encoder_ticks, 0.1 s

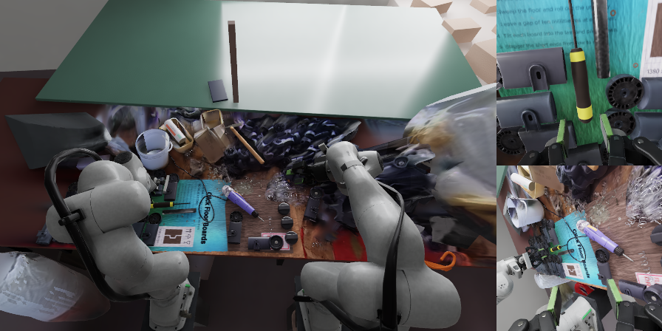R joints -1 -29 -4 -154 58 120 -22, 401 -178 313, 19 74 -64, -16 -62 -76, 60. L joints 14 0 9 -153 -1 153 109, 392 470 98, 1 0 -100, -99 -10 -1, 44. Camera -175 -25 1260, 55 3 -83, 4 -100 -1
2036,1722,2003,292,2703,3408,1796,60,2203,2047,2146,312,2033,3789,3285,44

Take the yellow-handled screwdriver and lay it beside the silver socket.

2036,1722,2003,292,2703,3408,1796,60,2205,1950,2148,324,2068,3676,3257,43
